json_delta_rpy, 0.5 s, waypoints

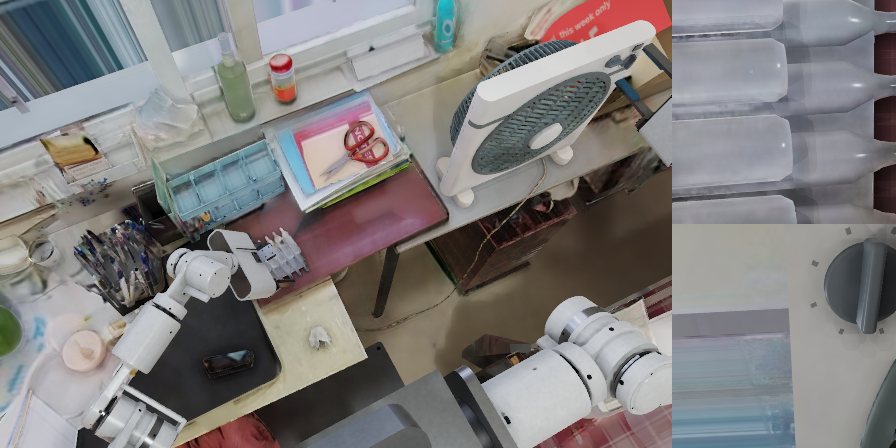R 397 -817 421, 100 -1 0, 0 5 -100, 85. L 481 -69 46, 4 -54 -84, -100 -7 0, 94. Camera 62 -8 1217, 35 -18 -92, -45 -89 0

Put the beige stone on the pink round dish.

{"right": {"rotation": {"roll": 0.0, "pitch": 0.1, "yaw": 0.0}, "grip": 0.90}, "left": {"position": {"x": 0.3, "y": 10.9, "z": 38.8}, "rotation": {"roll": 0.2, "pitch": 0.0, "yaw": 0.1}, "grip": 1.00}}
